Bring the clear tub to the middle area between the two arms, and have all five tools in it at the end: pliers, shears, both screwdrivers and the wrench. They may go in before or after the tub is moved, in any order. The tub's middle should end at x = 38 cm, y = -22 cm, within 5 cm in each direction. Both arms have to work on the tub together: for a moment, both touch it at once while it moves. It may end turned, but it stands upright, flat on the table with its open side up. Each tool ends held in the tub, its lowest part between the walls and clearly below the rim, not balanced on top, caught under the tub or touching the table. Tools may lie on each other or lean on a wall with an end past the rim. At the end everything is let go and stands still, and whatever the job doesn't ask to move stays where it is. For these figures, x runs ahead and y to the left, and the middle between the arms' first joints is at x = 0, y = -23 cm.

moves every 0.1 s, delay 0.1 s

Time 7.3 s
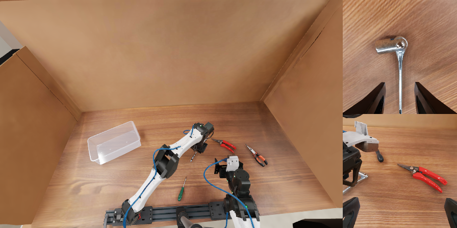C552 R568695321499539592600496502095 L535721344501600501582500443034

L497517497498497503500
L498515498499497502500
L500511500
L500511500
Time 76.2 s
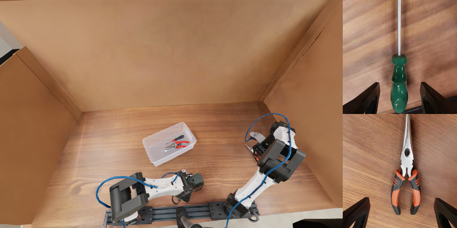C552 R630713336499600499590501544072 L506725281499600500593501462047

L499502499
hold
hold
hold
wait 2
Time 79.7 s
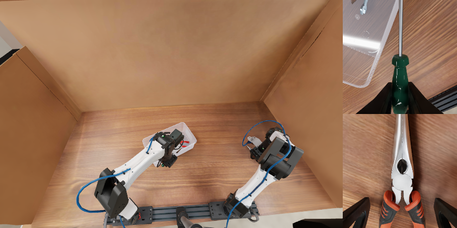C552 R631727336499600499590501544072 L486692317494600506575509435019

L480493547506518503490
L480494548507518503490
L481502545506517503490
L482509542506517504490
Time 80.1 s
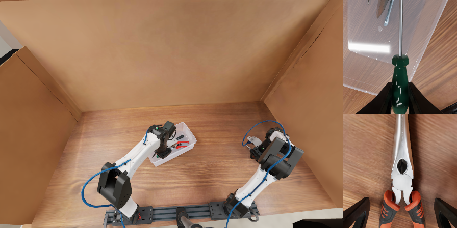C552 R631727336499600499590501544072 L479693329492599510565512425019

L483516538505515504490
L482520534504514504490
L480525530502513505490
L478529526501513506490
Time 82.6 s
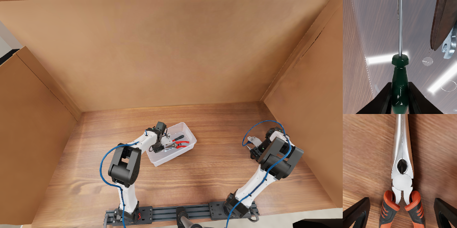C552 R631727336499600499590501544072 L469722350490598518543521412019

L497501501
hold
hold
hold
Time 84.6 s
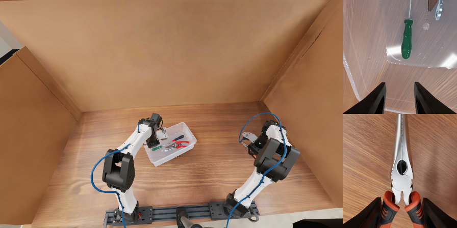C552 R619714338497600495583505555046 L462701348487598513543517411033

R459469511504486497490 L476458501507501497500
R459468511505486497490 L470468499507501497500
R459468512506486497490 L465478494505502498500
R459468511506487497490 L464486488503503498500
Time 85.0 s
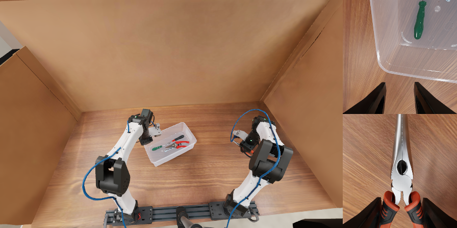C552 R605709340497600494574506567046 L453691348487598517545521413033

R458469510505487497490 L465492486501504498500
R458469509505487498490 L466493488502504498500
R459469510505488498490 L468493490503505498500
R460468512507489498490 L470493489503505497500
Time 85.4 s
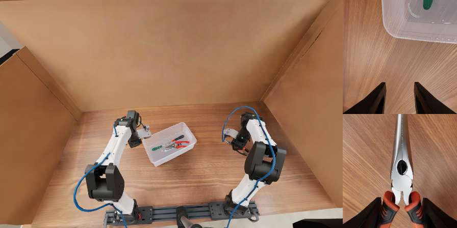C552 R591705341498600493562507578046 L438690344486598516546520413033

R460465515508489498490 L484492493502505497500
R461462518510489498490 L496492496502505498500
R460460519510489498490 L505493499503504498500
R459461518510489498490 L506493499503503497500
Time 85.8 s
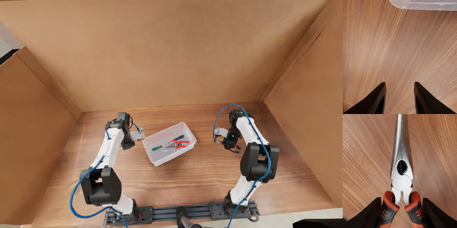C552 R578701343499600490550509586046 L431690342487598516544520412033

R458464517510489499490 L506493499503502497500
R458468516509489499490 L506493499503502497500
R458473515508489500490 L504494499503501498500
R456479516507489500490 L503497499
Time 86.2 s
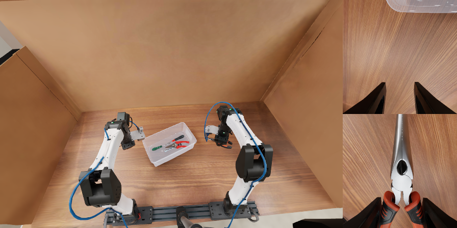C552 R564695346500600494537506593046 L432689342489598517543521412033

R456485515506489500490
R455488514505489500490
R455487513505489501490
R455485514505489501490
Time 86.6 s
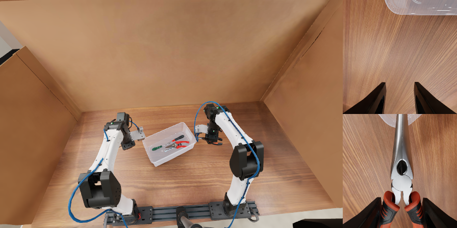C552 R550694349501600495523505597046 L433688341490598519543521412033

R454485513505488501490
R453486513505488501490
R453486513505488501490
R453486513505488502490
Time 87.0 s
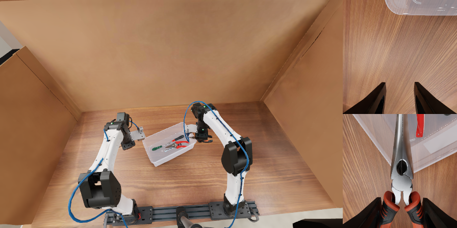C552 R536694351502600495508505600046 L433688341490598519543521412033

R454486513505487502490
R453486512505487502490
R452487511506486503490
R452487511507486503490
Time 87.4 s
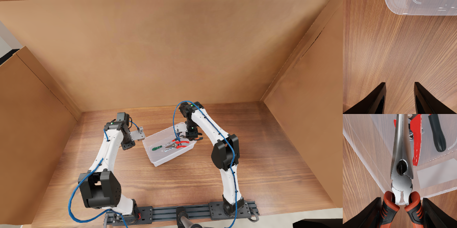C552 R521694354502600495496505600046 L433688341490598519543521412033

R456495509505486503490
R460503509504487502490
R472516506503490501490
R481524503503493501490
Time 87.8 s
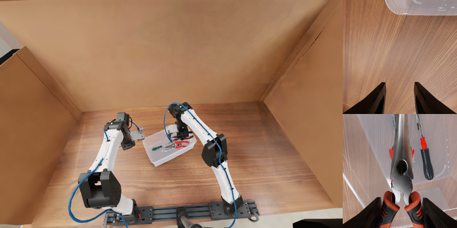C552 R509698356502600496483504598046 L433688341490598519543521412033

R487527501503495502490
R492527497501496500490
R492515496502497501490
R491510497502497501490
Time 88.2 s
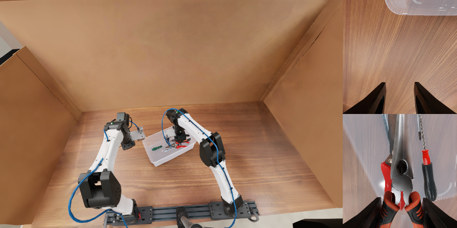C552 R506710358502600496480504598046 L433688341490598519543521412033

R492508497502497501490
R491507498502497501490
R492507497502497501490
R492503497502497501490
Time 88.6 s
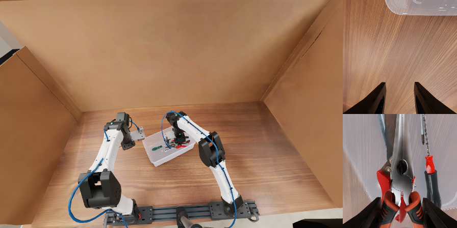C552 R505715357502600497479503598046 L433688341490598519543521412033

R493502497502497501490
R493501498502497501490
R493502498502497501490
R494503496
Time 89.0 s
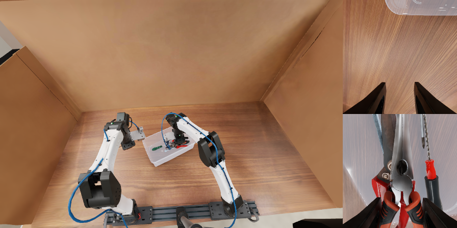C552 R505718358501600498478502598046 L433688341490598519543521412033

R495505494
R497505493
R497505493
R496505493
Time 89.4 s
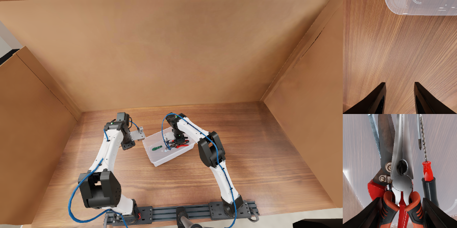C552 R504719358500600499478500598046 L433688341490598519543521412033

R496505493
R496505493
R496505493
R496505493
R496505493
R497505493
R496505493499498499516
R496505493499498499516
R496504493499498499514
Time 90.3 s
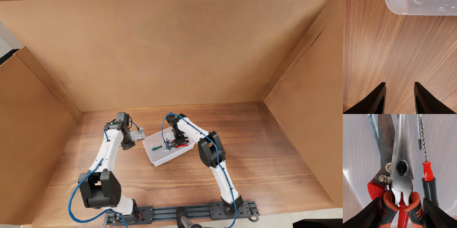C552 R505719358500600499478501598054 L433688341490598519543521412033

R495500496
R495498498
R497497499
R500484500
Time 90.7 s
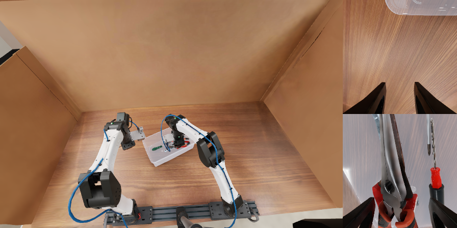C552 R504721356501600498477502597060 L433688341490598519543521412033

R502471501
R501457503
R498446509505500503500
R499442510506500503500
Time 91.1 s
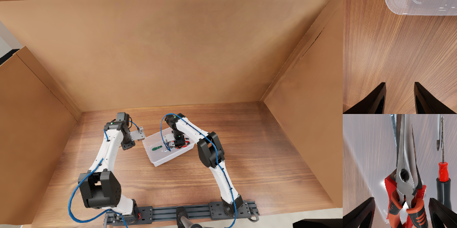C552 R505716354504600494476507597060 L433688341490598519543521412033

R501441510506500504500
R507443508507500504500
R513446506507501504500
R524451502506501503500
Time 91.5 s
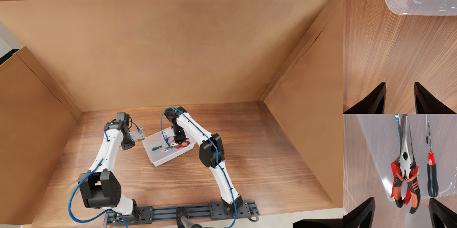C552 R506703354504600494475507597061 L433688341490598519543521412033

R532450503507501504500
R540457500507501504500
R545468494505501502500
R533480495503500501500
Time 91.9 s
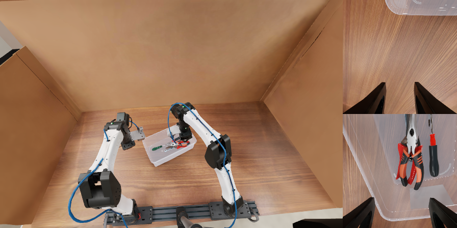C552 R515693353502600495476505597061 L433688341490598519543521412033

R529485496503500501500
R527488496504500501500
R529486495504500501500
R524483498505501502500
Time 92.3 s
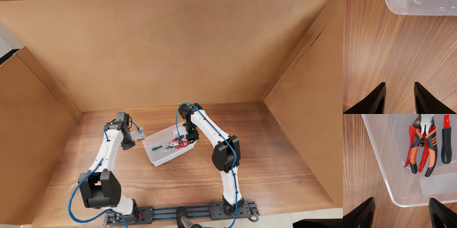C552 R523693350503600494475506597061 L433688341490598519543521412033

R520483499505501502500
R518485499504501501500
R517486499504501501500
R516486500504501501500
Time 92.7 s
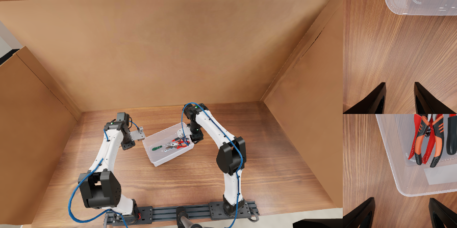C552 R528692349502600495475506597061 L433688341490598519543521412033

R516486500504501501500
R516486500504501501500
R516486500504501501500
R514486500505501501500
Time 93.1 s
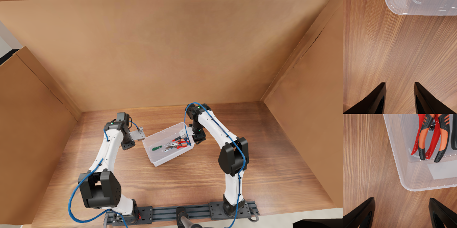C552 R531692349502600494475506597061 L433688341490598519543521412033

R510486501505501501500
R508486501504501501500
R507486502504501501500
R507486502504502501500
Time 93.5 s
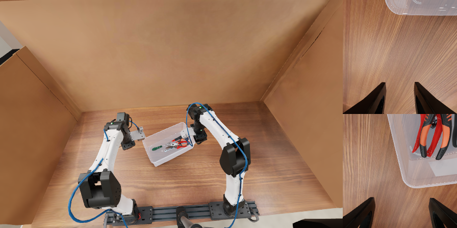C552 R532692349502600495474506597061 L433688341490598519543521412033

R507486502504502501500
R506488502504502501500
R504491502503501501500
R502496501
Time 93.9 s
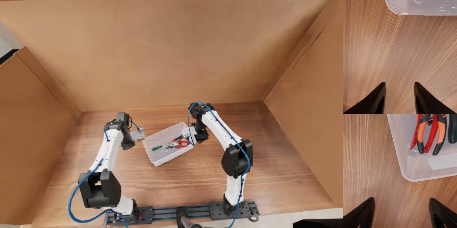C552 R534689349501600498476502597061 L433688341490598519543521412033

hold
hold
hold
hold
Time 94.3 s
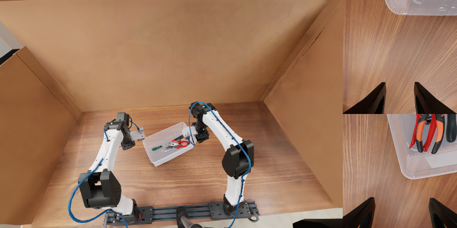C552 R534689349500600498476502597061 L433688341490598519543521412033

hold
hold
hold
hold
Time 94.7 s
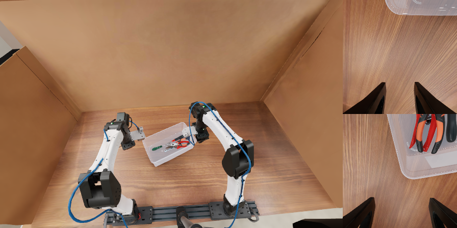C552 R534689349500600498476502597061 L433688341490598519543521412033

hold
hold
hold
hold
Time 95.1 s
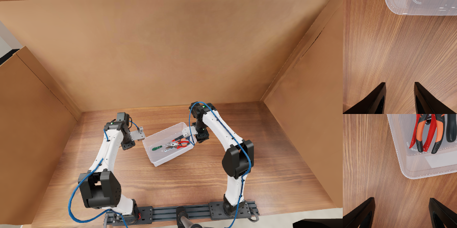C552 R534689349500600498476502597061 L433688341490598519543521412033

done
